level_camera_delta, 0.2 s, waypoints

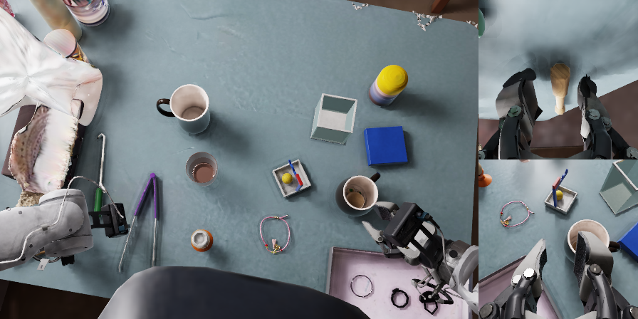R 247 887 102, -69 50 53, 61 1 79, 31. L -371 1022 61, -33 94 -8, 25 0 -97, 43. Camera 1039, 0 97 23, 100 0 0

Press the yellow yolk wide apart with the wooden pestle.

R500500500500500500501 L500502498500500500501
